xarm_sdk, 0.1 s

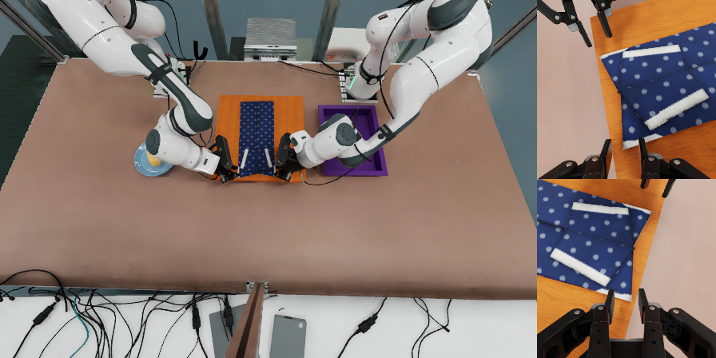R 536 -113 126, -8 52 -85, 95 29 9, 32. L 530 62 126, -2 -52 -86, -97 22 -11, 32. Camera 838 29 932, -32 -1 -95, -2 100 0
right.set_servo_cartesian([536.1, -112.8, 125.6, 174.0, -31.0, 110.1])
right.set_gripper_position(307)
left.set_servo_cartesian([530.4, 62.0, 126.2, -172.9, -30.5, -106.2])
left.set_gripper_position(309)

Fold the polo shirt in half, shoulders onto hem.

right.set_servo_cartesian([536.7, -96.0, 106.6, 173.4, -30.8, 109.7])
right.set_gripper_position(305)
left.set_servo_cartesian([532.7, 44.1, 106.3, -173.3, -31.0, -104.9])
